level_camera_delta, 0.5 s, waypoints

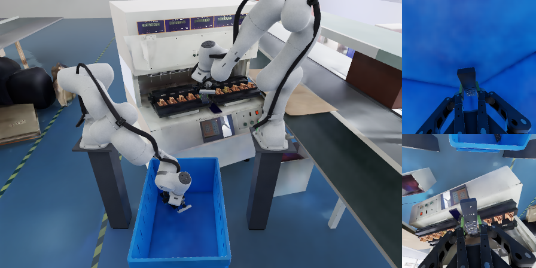R 16 629 1353, -6 94 33, -99 0 -16, 35. L -191 1179 1049, -32 88 36, -74 0 -67, 35. Camera 800, 0 55 83, 100 0 0

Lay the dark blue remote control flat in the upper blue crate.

R500500500500500500465 L502517498500500500465
